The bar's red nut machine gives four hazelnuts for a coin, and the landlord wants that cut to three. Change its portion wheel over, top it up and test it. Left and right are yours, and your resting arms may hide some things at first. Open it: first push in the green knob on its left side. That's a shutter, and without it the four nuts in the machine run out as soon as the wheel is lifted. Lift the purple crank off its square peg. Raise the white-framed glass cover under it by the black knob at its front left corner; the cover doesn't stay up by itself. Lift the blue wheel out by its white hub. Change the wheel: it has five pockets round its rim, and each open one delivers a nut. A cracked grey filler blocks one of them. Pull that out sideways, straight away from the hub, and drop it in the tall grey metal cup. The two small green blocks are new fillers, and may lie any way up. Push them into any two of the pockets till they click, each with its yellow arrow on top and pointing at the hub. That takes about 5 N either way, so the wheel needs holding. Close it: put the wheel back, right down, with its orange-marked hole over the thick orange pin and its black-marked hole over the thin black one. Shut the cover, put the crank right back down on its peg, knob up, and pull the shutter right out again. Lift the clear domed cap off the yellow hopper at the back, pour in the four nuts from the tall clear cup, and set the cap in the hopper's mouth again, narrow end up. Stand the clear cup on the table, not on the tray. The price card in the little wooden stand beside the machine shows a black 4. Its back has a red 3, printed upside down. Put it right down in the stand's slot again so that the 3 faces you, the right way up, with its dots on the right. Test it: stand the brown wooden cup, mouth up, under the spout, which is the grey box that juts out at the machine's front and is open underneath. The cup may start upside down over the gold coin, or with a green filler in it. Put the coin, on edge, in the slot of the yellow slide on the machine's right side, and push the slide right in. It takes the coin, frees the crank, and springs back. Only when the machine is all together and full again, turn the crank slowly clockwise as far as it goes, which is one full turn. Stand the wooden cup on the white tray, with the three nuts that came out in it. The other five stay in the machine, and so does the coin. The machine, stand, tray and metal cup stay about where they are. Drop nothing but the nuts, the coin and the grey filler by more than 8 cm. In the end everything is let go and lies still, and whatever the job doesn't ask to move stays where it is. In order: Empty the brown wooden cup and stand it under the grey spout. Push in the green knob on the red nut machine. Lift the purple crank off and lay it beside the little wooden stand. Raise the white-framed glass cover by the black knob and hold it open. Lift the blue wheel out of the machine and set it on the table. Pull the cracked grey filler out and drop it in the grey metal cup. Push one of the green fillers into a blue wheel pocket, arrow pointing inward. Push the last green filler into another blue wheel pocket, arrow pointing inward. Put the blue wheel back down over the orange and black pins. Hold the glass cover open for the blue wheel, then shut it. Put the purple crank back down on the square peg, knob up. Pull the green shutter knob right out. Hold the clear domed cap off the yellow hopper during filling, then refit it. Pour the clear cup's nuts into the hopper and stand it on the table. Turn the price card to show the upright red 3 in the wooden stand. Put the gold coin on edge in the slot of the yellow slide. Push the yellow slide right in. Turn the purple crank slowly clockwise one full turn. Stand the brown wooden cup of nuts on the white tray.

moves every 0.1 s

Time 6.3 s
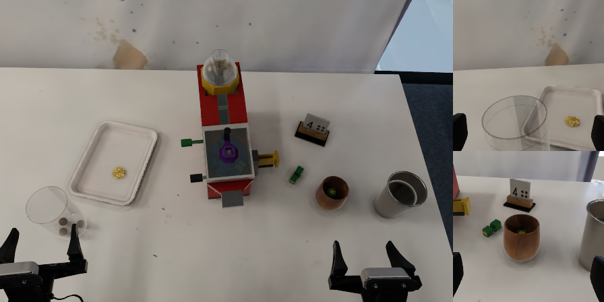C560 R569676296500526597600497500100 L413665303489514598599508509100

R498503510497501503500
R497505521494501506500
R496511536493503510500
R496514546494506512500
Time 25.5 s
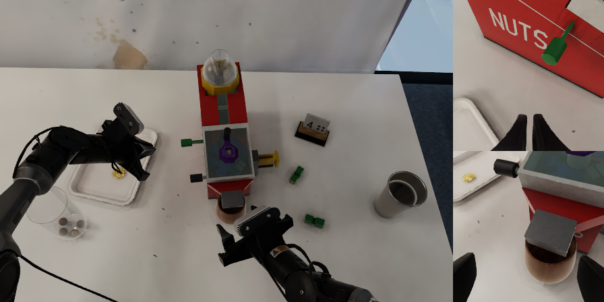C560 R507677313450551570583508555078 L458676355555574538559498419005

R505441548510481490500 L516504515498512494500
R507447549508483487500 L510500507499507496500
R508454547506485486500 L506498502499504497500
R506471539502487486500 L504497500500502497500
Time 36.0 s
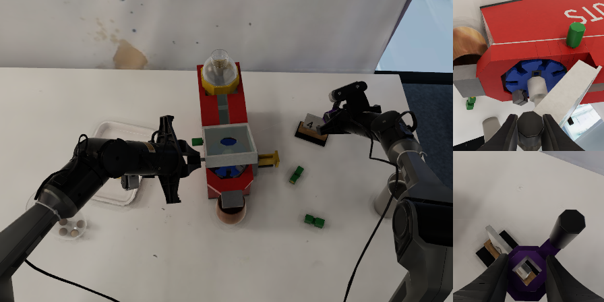C560 R571684384478569569593493537027 L486659336555573541485460591019

R555535517498510502490 L496463525
R544539506495508503490 L496468527
R527538494494504504490 L496474527
R514536488493501504490 L496480526
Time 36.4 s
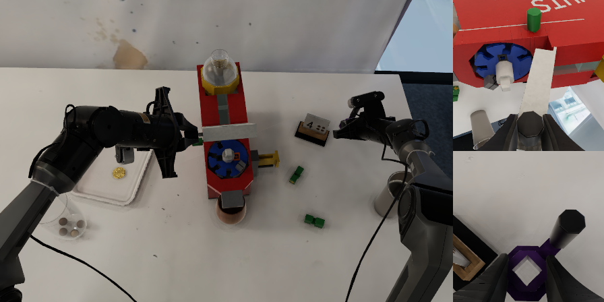C560 R588699386482572567596499527027 L485646345555571543485458589019

R505529489495499503490 L498489517
R501525491496499502490 L499495509
R500523494 L500499504
R501521496 L500500503
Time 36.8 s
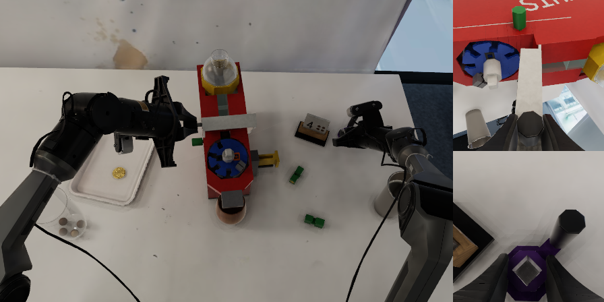C560 R588707385480574564596502528027 L484644348555571543485457589019

R501515497 L500501502
R502508497 L500501502
R503503498
R503502497
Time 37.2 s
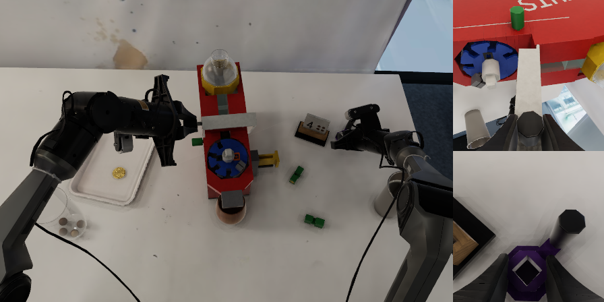C560 R587709384479574564596503529027 L484644349555571544485457589019

R504502497
R503502497
R503502497
R503502497
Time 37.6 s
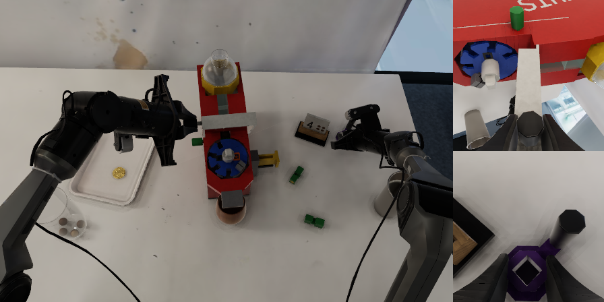C560 R588709384479574564596503528027 L484644349555571544485457589019

R502502498
R502502498
R501502499
R501502499
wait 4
R500501499500500500521
